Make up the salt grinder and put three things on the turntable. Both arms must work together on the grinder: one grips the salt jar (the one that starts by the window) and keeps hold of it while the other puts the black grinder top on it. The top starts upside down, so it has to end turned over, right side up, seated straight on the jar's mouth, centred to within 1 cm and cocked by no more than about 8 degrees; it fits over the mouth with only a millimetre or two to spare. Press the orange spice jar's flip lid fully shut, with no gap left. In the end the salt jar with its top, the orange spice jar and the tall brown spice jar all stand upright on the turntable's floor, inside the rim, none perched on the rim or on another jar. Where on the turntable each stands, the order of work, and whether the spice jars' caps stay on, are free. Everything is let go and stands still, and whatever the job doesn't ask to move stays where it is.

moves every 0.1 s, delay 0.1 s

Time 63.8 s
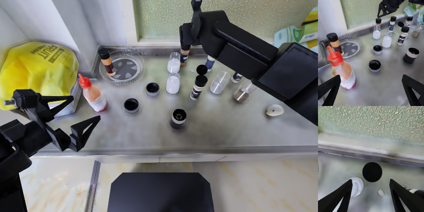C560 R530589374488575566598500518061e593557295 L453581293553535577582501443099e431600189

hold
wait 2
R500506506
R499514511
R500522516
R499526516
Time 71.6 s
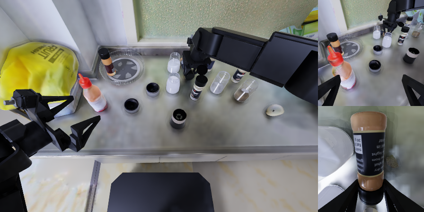C560 R534618357486599501598514517040e589547301 L453581293553535577582501443099e431600189

R499501498
R499501498
R499501498
R500501498
R500501498
hold
hold
R500501498
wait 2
R500501499499500500514
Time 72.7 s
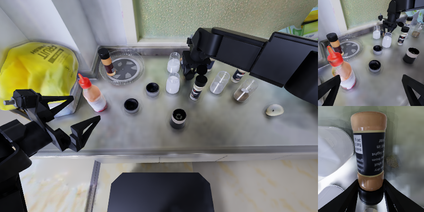C560 R534618357486599501598514517040e589547301 L453581293553535577582501443099e431600189

R501501499499500500511
R501500499499500500509
R501492506
R501489509
R501490508
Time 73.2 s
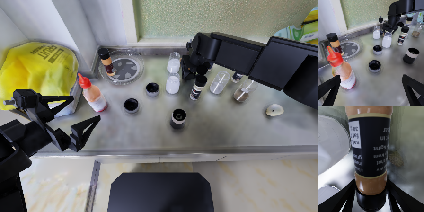C560 R534621354486599499598514517049e589548301 L453581293553535577582501443099e431600189

R500493506
R500499503
R500503500
R500505499
R499505498
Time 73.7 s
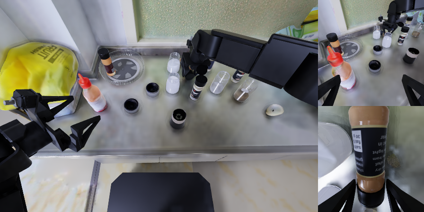C560 R534620356486599500598514517049e589548301 L453581293553535577582501443099e431600189

R499503499
R499503498500500500477
R500503498500500500477
R500503498499500500486
R500503498499500500487
